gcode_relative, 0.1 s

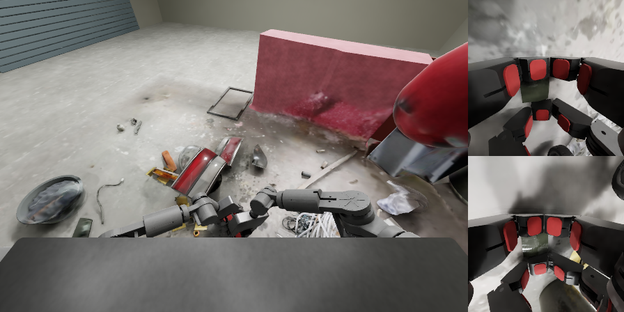R 350 5 0, -17 33 -93, -32 87 37, 1. L 475 0 -8, 16 -31 -94, 33 -88 34, 0. Base. Camera 136 2 995, 64 0 -77, 0 -100 0

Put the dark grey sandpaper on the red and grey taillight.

T1 G91 G1 X-0.4 Y0.2 Z0.2 A0.0 B0.0 C0.0 S0.0
